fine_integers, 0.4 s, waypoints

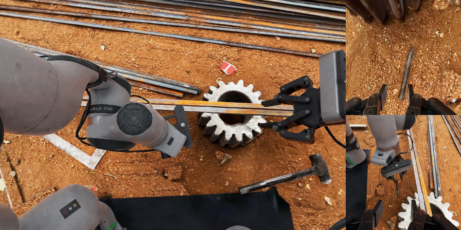R 326 -184 348, 0 69 -72, 100 0 1, 50. L 302 46 55, 14 -15 -98, -92 -38 -7, 38. Camera 112 -5 860, 33 5 -94, 16 -99 0
32551,-18409,34819,-17702,-17803,-7213,4973,30152,4625,5458,25514,-17223,3104,3828

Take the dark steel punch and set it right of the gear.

32569,-18422,34845,-17701,-17809,-7215,4982,28642,4824,5023,23350,-19540,2880,3803
